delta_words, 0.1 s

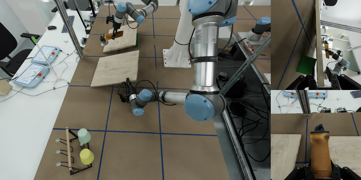R -224 817 1217, -34 94 3, 7 0 100, 55. L -65 889 717, -25 9 96, -28 -96 2, 40. Camera 1000, -1 82 57, 100 1 0

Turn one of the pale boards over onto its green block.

R right 0 close 41 L left 1 away 5 tipaway 0 open 1
